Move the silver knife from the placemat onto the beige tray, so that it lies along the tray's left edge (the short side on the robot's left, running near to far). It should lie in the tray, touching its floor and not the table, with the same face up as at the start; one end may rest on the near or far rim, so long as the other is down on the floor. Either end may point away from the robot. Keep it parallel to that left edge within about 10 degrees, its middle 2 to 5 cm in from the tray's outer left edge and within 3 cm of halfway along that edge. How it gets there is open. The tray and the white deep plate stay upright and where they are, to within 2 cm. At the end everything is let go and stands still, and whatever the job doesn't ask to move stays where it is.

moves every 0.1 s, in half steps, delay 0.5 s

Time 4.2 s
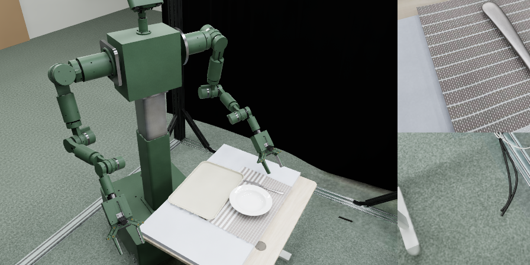C535 R440794463540571442416502446086e358742572 L607804592541569441420498441086e530744709 E500556

hold
hold
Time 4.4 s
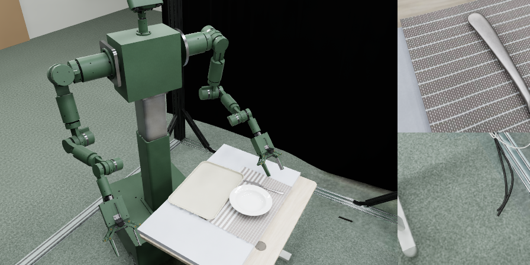C535 R437794461539571441415502447086e357742571 L606804588541569440419498442086e531744705 E500556

L497500498504496505494
L492500497510492511494
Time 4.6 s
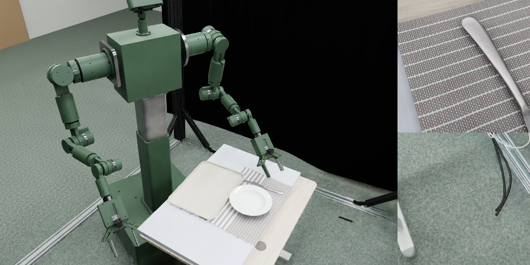C535 R436794461539571441415502447086e356742571 L605804586540569440418498442086e532744704 E500556

L487498491517488518484
L483498489524482525488
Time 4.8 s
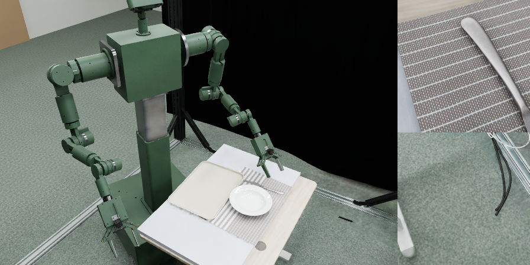C535 R436794461538571441415502447086e356742571 L605804586540569440418498442086e532744704 E500556

L479494484528478530483
L476494482530476534491
L474510481531474537483
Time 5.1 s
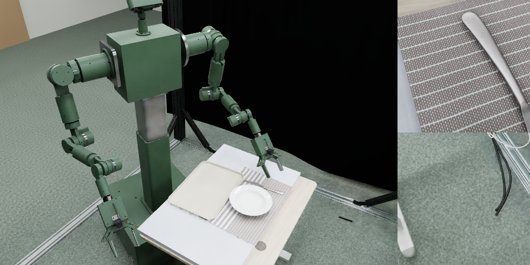C535 R436794461539571441415502447086e356742571 L605804587539572443420497440084e532744701 E500556

L475522479532474535489
L479532484530478531485
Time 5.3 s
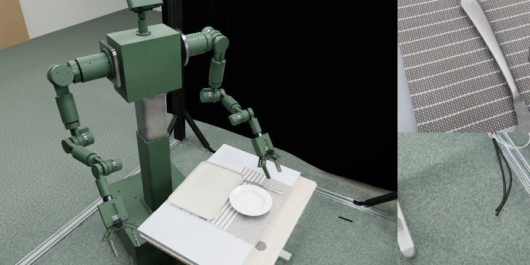C535 R437794461539571441415502447086e356742571 L603805587536580453424496435072e534744693 E500556

L483542486526480529493
L490536489517486518495
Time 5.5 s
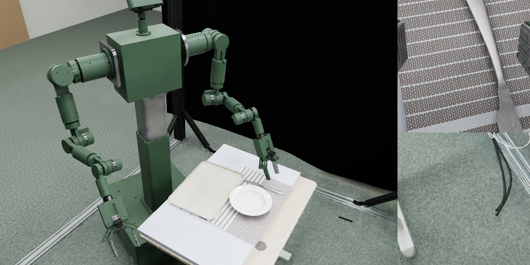C535 R437794461539571441415502447086e356742571 L600806587529590466431495428062e537741680 E500556

L497528491510492511500
L497522498506496506500
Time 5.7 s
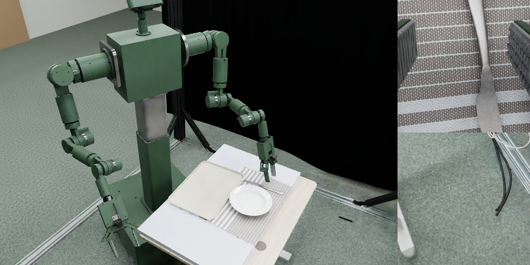C535 R437794461539571441415502447086e356742571 L597808585518596481440495420051e542735666 E500556

L504508498
L500506500
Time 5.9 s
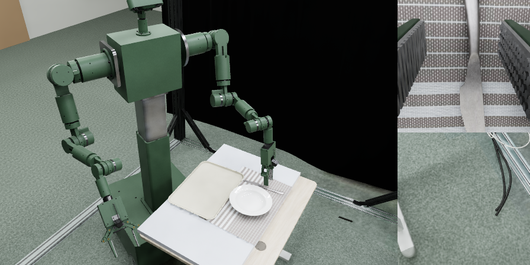C535 R436794461539571441415502447086e356742571 L594813584507599493447498415042e548726654 E500556

hold
hold
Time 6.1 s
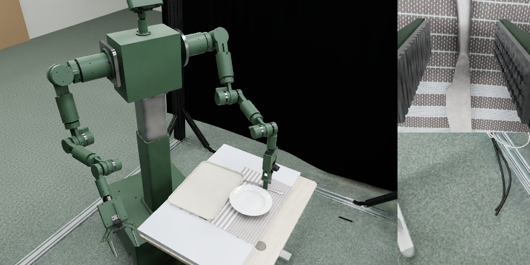C535 R436794460538571441415502447086e356742571 L593818583501600499451499413039e552719647 E500556

hold
hold
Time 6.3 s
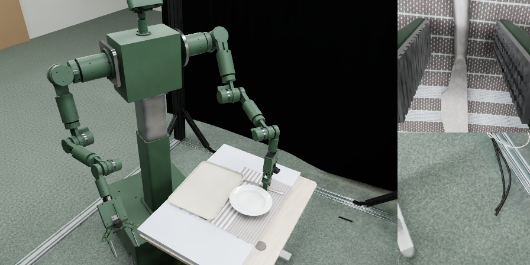C535 R436794460538571441415502447086e356742571 L593819582500600500451500413039e555715645 E500556

L500502500500500500493
L500504500500500500493
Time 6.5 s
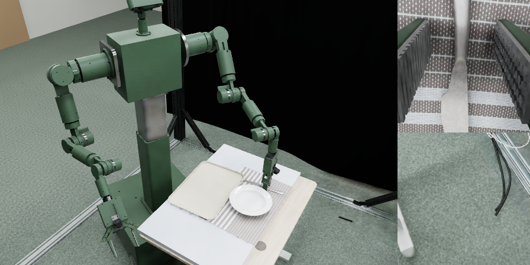C535 R436794460538571441415502447086e356742571 L593820582500600500451500413039e555715645 E500556

L500504500500500500488
L500506500500500500494
L500506500500500500492
L500504500
L500504500
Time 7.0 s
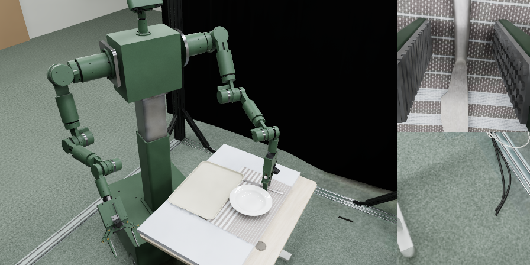C535 R436794460538571441415502447086e356742571 L593820582500600500451500413034e555715645 E500556

L500500500
L500500500500500500506
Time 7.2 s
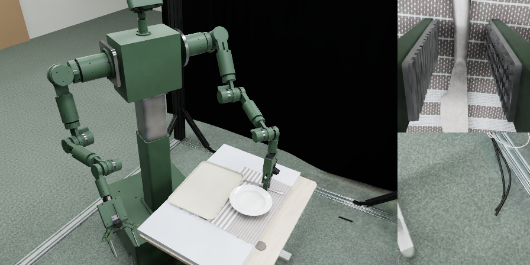C535 R436794460538571441415502447086e356742571 L593821582500600500451500413027e555715644 E500556

L500500500
L499498502
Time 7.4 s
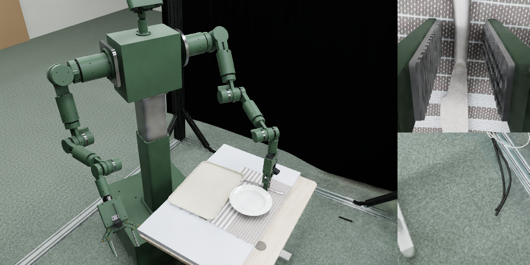C535 R436794460538571441415502447086e356742571 L593821582500600500452500413025e555715644 E500556

L499496502
hold
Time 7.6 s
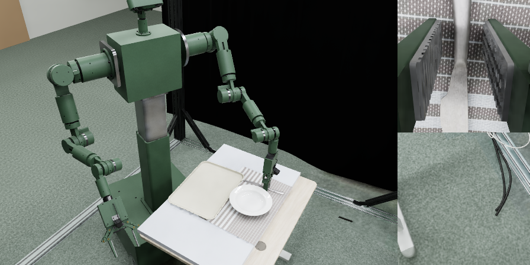C535 R436794460539571441415502447086e356742571 L593821582500600500452500412024e555714644 E500556

L500500500
L500498500
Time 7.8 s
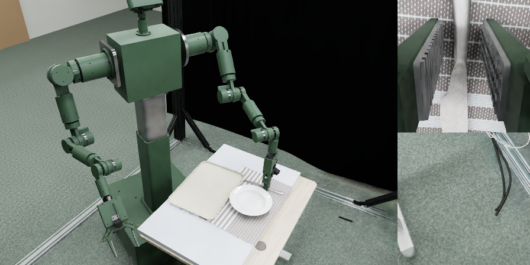C535 R436794460538571441415502447086e356742571 L593821582500600500452500413022e555715644 E500556

L500498500500500500490
hold
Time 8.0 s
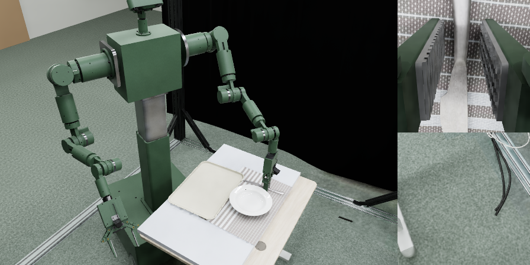C535 R436794460538571441415502447086e356742571 L593820582500600500452500412022e555715644 E500556

L499500502500500500482
L500500500500500500489
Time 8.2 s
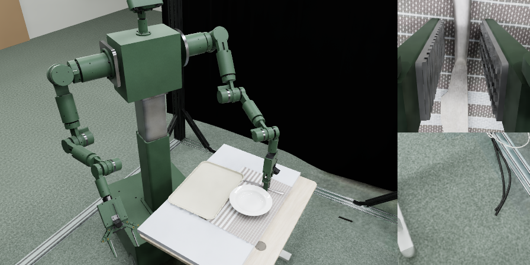C535 R436794460538571441415502447086e356742571 L593820582500600500452500412022e555715645 E500556

L500500500500500500490
L500498500500500500490
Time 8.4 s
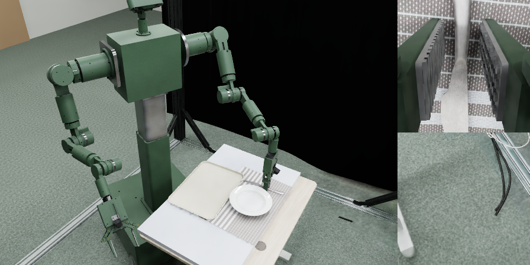C535 R436794460538571441415502447086e356742571 L593820582500600500452500412020e555715645 E500556

hold
L508494495
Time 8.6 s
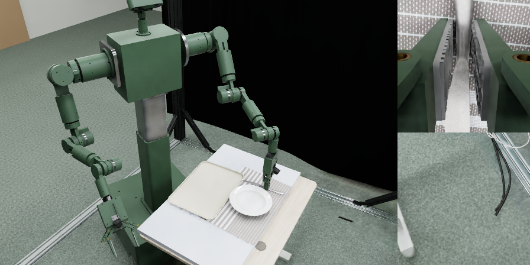C535 R436794460538571441415502447086e356742571 L593820582500600500452500412011e555715645 E500556

L517488489
L513472492
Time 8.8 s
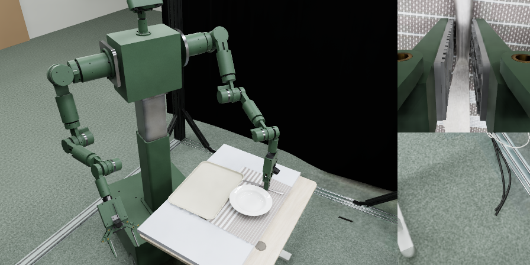C535 R436794460538571441415502447086e356742571 L593820582500600500452500412010e555715645 E500556

L504460498
L500452500
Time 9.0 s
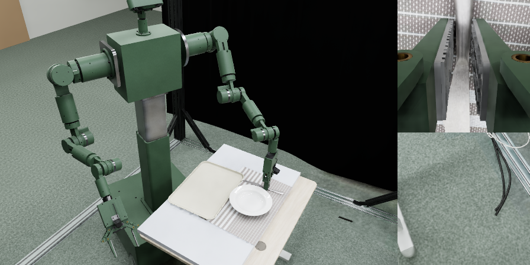C535 R436794460538571441415502447086e356742571 L593820582500600500452500412010e555715645 E500556

L500444500
L501468498
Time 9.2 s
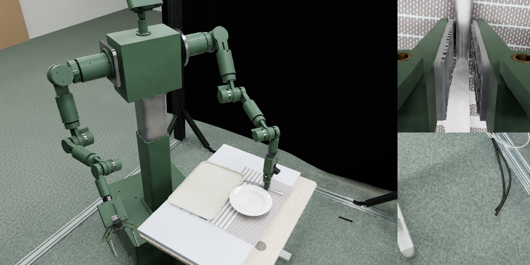C535 R436794460538571441415502447086e356742571 L594819582499600500452500412010e555714644 E500556

L501494498
hold
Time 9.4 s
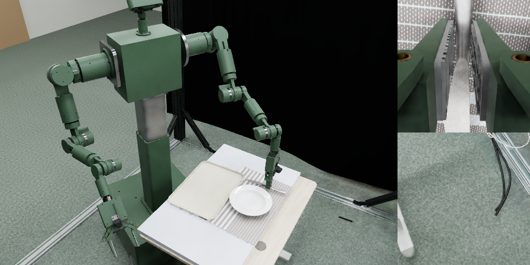C535 R436794460538571441415502447086e356742571 L595816581500600500452500412010e556713643 E500556

hold
hold
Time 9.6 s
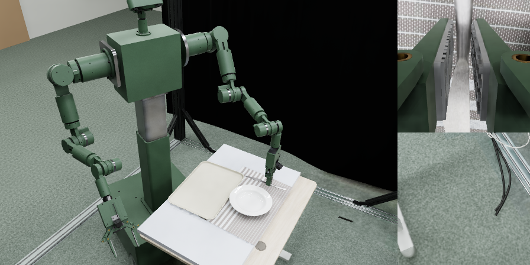C535 R436794460538571441415502447086e356742571 L595810581500600500452500412011e555714644 E500556

hold
L490500505
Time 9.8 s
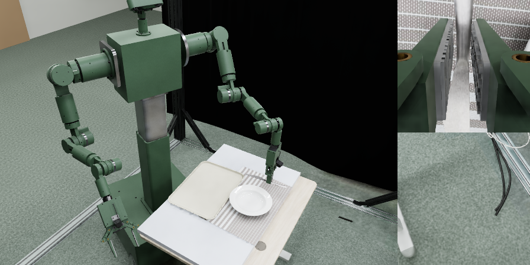C535 R436794460538571441415502447086e356742571 L595808581500600500452500412011e555715644 E500556

L482500510
L460502522
L441502533
L417506547500502500490
L401506557
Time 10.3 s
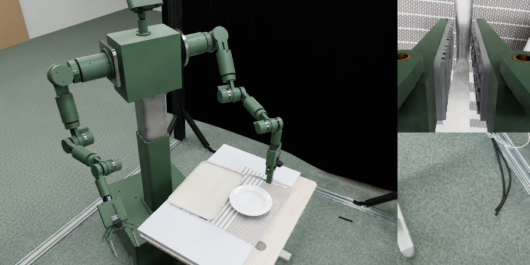C535 R436794460538571441415502447086e356742571 L595807581500600500452500412011e554715645 E500556

L396504557
L395504556499502502490
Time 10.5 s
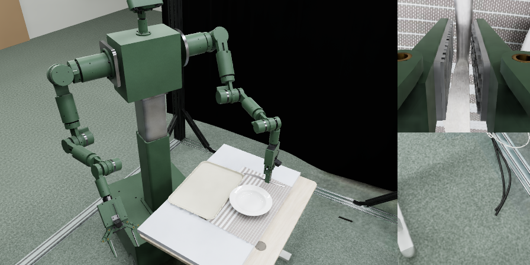C535 R436794460538571441415502447086e356742571 L592807583500600500451500413011e552718646 E500556

L403504554
L410504551502502501490
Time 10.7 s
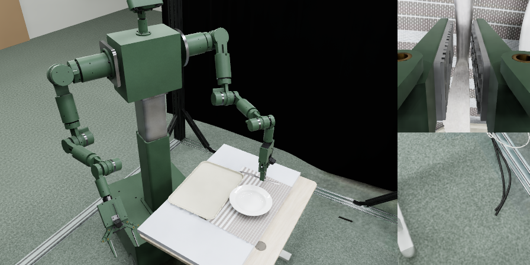C535 R436794460538571441415502447086e356742571 L585807587500600500451500413011e545725651 E500556

L418506545
L426508540
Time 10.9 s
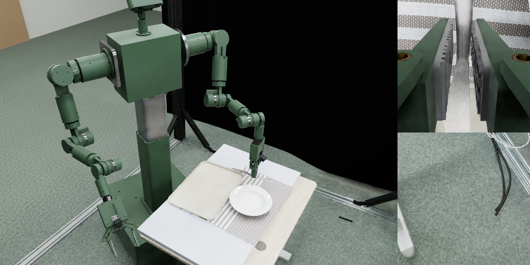C535 R436794460538571441415502447086e356742571 L574807593500600500451500413011e535731656 E500556

L438520536
L447528530
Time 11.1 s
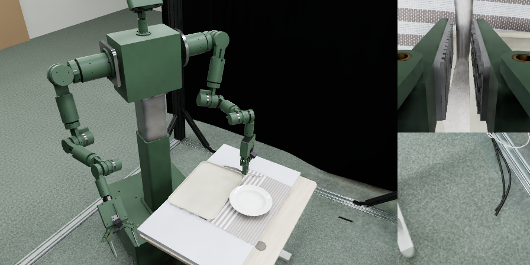C535 R436794460538571441415502447086e356742571 L563807599500600499450500413011e526735662 E500556

L464532522e491512539
L479538515e505512532
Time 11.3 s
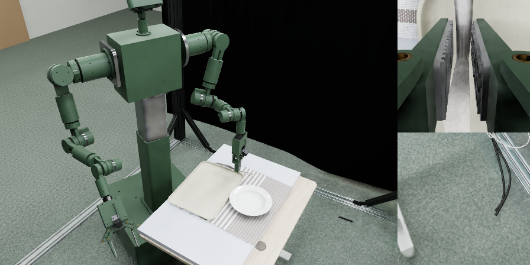C535 R436794460538571441415502447086e356742571 L554807604500600500449500414011e519738667 E500556

L492534509
L496528502
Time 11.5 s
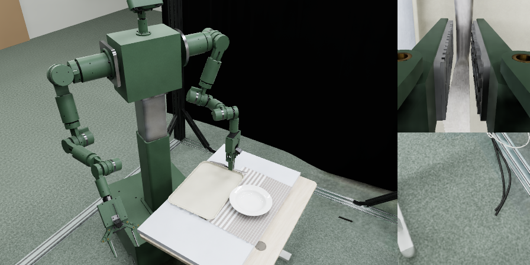C535 R436794460538571441415502447086e356742571 L546808608500600500449500414011e513739672 E500556

L499520502
L501510503
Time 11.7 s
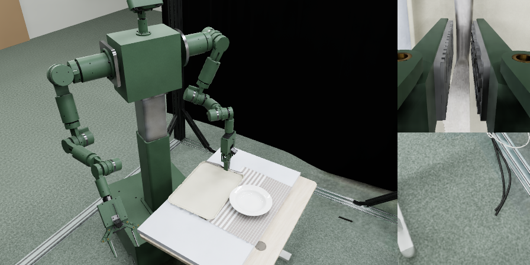C535 R436794460538571441415502447086e356742571 L541812611500600500449500414011e510740676 E500556

L500504500
hold
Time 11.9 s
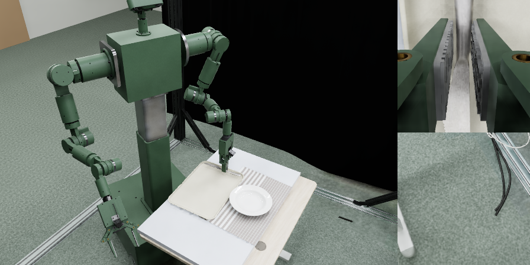C535 R436794460538571441415502447086e356742571 L540816612500600500449500414011e510741679 E500556

hold
hold
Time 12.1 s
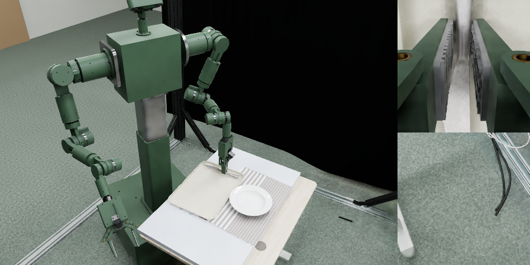C535 R436794460538571441415502447086e356742571 L539818612500600500449500414011e510741680 E500556

L500500500500500500514
L500500500500502500514
